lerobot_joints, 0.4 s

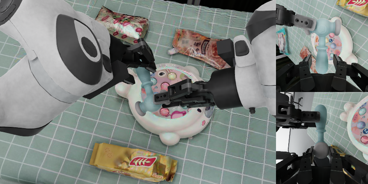R joints 13 3 -3 -143 70 115 -108, 391 0 195, -17 83 -53, 28 -47 -84, 30. L joints -54 -12 34 -154 -61 161 142, 439 70 194, 26 -50 -82, -41 71 -57, 47. Camera 95 -20 842, 42 11 -90, 26 -97 0
{"right_j1.pos": 12.6, "right_j2.pos": 3.0, "right_j3.pos": -2.5, "right_j4.pos": -143.5, "right_j5.pos": 69.8, "right_j6.pos": 115.0, "right_j7.pos": -107.9, "right_grip.pos": 36, "left_j1.pos": -53.7, "left_j2.pos": -11.5, "left_j3.pos": 33.9, "left_j4.pos": -154.2, "left_j5.pos": -61.0, "left_j6.pos": 161.2, "left_j7.pos": 142.4, "left_grip.pos": 56}

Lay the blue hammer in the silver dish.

{"right_j1.pos": 12.6, "right_j2.pos": 3.0, "right_j3.pos": -2.6, "right_j4.pos": -143.5, "right_j5.pos": 69.8, "right_j6.pos": 115.0, "right_j7.pos": -107.9, "right_grip.pos": 0, "left_j1.pos": -54.2, "left_j2.pos": -8.9, "left_j3.pos": 33.8, "left_j4.pos": -152.6, "left_j5.pos": -61.3, "left_j6.pos": 162.6, "left_j7.pos": 142.6, "left_grip.pos": 0}
